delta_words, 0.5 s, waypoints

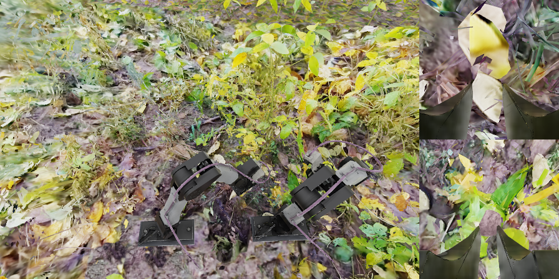R 388 915 355, -45 77 46, 72 0 70, 17. L 112 1054 367, 30 94 16, 51 -1 -86, 32. Camera 1361, -2 85 53, 100 3 0

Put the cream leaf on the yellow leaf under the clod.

R tipaway 0 close 1 L right 14 up 11 away 3 cw 2 tipright 3 close 4
